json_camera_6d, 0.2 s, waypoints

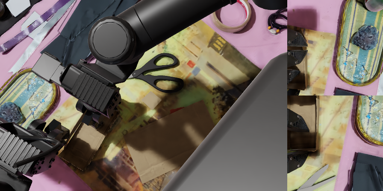R -90 32 892, -1 22 98, 52 -83 19, 42. L -179 92 840, 9 2 100, 49 -87 -3, 10. Camera 898, 0 -19 -98
{"right": {"position": [-0.090, 0.032, 0.892], "rotation": [-0.853, -0.511, 0.104, 0.522, -0.832, 0.191], "gripper": 0.042}, "left": {"position": [-0.179, 0.092, 0.840], "rotation": [-0.869, -0.485, 0.094, 0.485, -0.874, -0.026], "gripper": 0.010}}

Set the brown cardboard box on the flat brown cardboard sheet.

{"right": {"position": [-0.090, 0.032, 0.892], "rotation": [-0.853, -0.512, 0.104, 0.522, -0.831, 0.191], "gripper": 0.041}, "left": {"position": [-0.167, 0.122, 0.836], "rotation": [-0.860, -0.501, 0.093, 0.502, -0.865, -0.021], "gripper": 0.035}}
